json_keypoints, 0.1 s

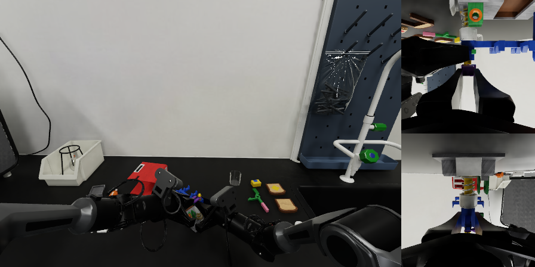R 476 -19 88, 70 71 -10, -71 70 1, 20. L 449 21 122, 66 -64 -38, 70 72 1, 13. Camera -1 -16 531, 92 0 -39, 0 -100 0
{"right": {"points": [392.2, -104.3, 99.6, 490.0, -33.0, 87.9, 461.5, -5.0, 88.2]}, "left": {"points": [369.3, 98.3, 167.7, 460.5, 32.9, 122.2, 437.5, 9.2, 122.0]}}

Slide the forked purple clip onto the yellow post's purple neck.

{"right": {"points": [391.2, -102.5, 100.9, 481.2, -23.4, 88.4, 466.8, -9.6, 88.5]}, "left": {"points": [372.2, 95.6, 168.2, 458.9, 25.3, 123.1, 445.0, 10.9, 123.1]}}
